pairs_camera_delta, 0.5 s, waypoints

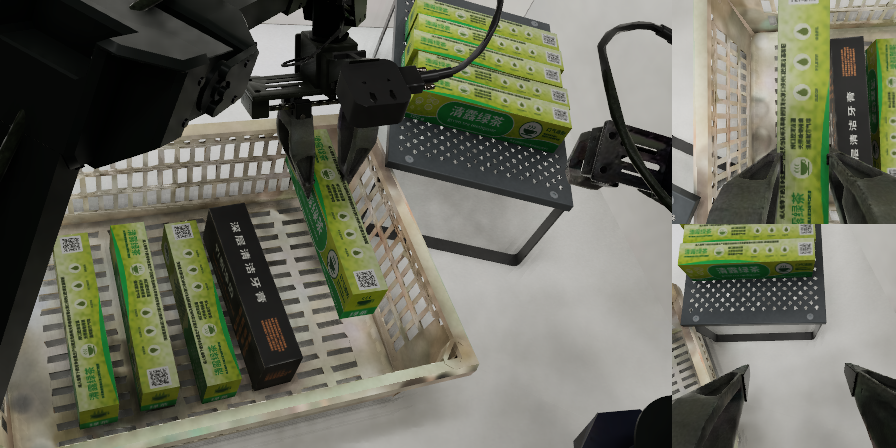R 247 -41 673, -17 -5 98, 96 24 17, 69. L -11 -43 711, -4 85 53, -93 15 -33, 26. Camera 713, 26 -56 -78

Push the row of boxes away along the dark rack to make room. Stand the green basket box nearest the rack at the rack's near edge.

R: position x=+1 y=+11 z=-2 rotation rx=-0.9 ry=+0.7 rz=-1.4 | L: position x=+3 y=-7 z=-5 rotation rx=+1.1 ry=+0.0 rz=-0.4 grip=-26
